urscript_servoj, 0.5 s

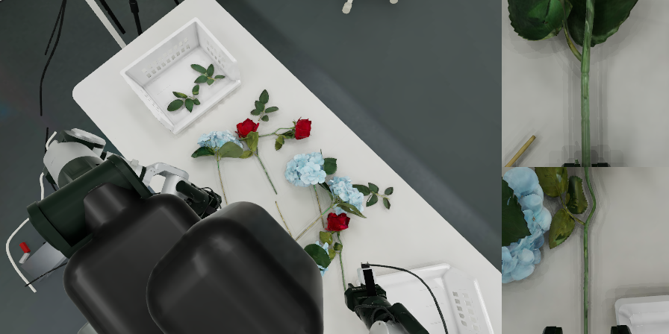R joints -4 -82 27 -108 -76 36 -123, 245 -363 139, 19 24 -95, 80 -60 1, 27. L joints -2 50 -55 -108 24 28 113, 78 127 28, 13 -48 -87, -97 -25 0, 4. Camera 153 20 1056, 13 13 -98, 72 -69 0
servoj([-0.0691, -1.4360, 0.4649, -1.8816, -1.3309, 0.6358, -2.1446]) # right
rq_move(175) # right
servoj([-0.0314, 0.8694, -0.9555, -1.8826, 0.4117, 0.4864, 1.9732]) # left
rq_move(243) # left

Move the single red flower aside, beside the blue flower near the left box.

rq_move(177) # right
servoj([-0.0439, 0.8560, -0.9685, -1.8488, 0.4201, 0.4627, 1.9830]) # left
rq_move(255) # left
